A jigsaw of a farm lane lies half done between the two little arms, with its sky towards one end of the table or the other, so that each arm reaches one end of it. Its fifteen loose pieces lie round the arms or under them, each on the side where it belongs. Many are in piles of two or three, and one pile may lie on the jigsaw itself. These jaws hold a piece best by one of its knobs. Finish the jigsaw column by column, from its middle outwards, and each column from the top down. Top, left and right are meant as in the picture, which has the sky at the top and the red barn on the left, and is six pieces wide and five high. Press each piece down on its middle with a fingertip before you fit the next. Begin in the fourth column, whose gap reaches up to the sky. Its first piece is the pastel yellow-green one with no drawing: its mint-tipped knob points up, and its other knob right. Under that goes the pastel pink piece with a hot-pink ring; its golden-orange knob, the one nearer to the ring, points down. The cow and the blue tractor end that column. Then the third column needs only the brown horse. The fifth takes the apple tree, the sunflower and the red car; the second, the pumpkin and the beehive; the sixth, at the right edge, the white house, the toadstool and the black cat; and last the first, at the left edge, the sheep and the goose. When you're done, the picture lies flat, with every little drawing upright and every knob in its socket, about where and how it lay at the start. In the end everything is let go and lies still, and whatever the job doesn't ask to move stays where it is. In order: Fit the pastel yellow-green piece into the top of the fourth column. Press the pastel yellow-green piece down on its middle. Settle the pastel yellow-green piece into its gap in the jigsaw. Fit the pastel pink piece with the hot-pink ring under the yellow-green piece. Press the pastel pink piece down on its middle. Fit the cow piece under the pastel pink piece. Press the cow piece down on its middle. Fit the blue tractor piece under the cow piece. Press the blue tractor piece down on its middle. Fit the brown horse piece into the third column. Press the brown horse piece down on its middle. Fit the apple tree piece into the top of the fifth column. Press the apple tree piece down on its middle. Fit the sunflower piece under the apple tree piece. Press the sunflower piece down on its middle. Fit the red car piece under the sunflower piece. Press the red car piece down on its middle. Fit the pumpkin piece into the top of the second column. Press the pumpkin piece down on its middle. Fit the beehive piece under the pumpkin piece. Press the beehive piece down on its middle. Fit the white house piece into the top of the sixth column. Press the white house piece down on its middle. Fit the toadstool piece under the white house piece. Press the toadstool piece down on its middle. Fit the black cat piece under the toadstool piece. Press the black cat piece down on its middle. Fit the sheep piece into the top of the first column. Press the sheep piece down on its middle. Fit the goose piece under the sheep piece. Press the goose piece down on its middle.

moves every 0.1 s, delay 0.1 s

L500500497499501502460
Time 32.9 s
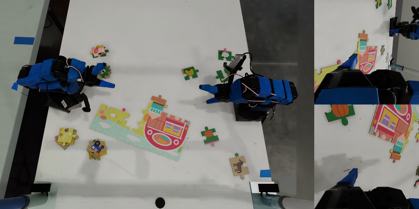C569 R540648312442582504582558500114 L470635322583555496445583507114

L501498494497502504460
L500501487494504509460
L499503483492504513460
L496508474491506521461
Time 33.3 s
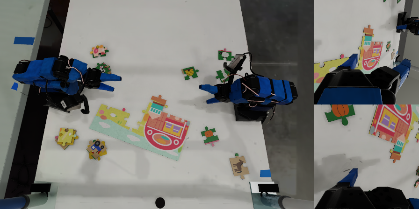C569 R540648312442582504582558500114 L469637317574566489434575505060

L494514466491506527473
L489521461493505531489
L484525458497503531500
L476526457501502530500
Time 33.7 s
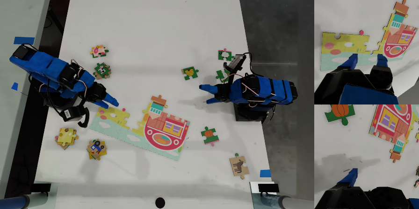C569 R540648312442582504582558500114 L463646302537590478408539505033

L469526457506501527500
L461516459510500523500
L456507460512499517500
L456501467509499510500
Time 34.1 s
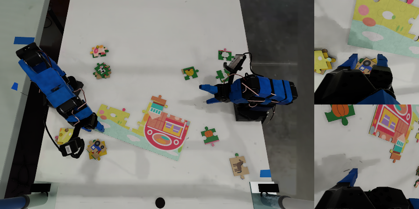C569 R540648312442582504582558500114 L447653285504599491400505507033

L456499475508499505500
L463499483505499502500
L469501488
L479506496
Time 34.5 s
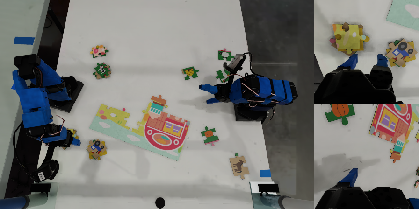C569 R540648312442582504582558500114 L431653278500600498400500507033

L488509500500502500500
L494510501
L496510503
L498506501
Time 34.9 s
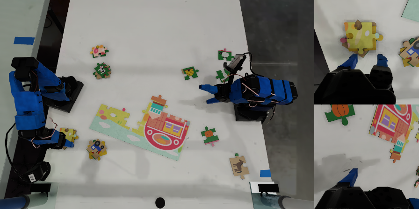C569 R540648312442582504582558500114 L427657278499600498400500509033

L500503501
L500501500
hold
L499503500501500500495
